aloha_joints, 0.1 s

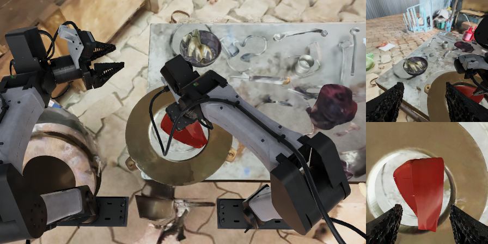R joints 37 88 64 -51 1 5, 256 -37 98, 21 13 -97, 54 -84 0, 61. L joints 11 79 55 -16 67 36, 346 137 241, 46 -85 -25, -88 -48 2, 56. Camera -31 -40 803, 35 2 -94, 2 -100 -1
[0.186, 1.381, 0.952, -0.272, 1.169, 0.636, 0.60, 0.654, 1.543, 1.114, -0.889, 0.023, 0.081, 0.65]

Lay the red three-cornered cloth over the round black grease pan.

[0.186, 1.381, 0.949, -0.274, 1.163, 0.628, 0.60, 0.648, 1.552, 1.085, -0.844, 0.017, 0.075, 0.66]
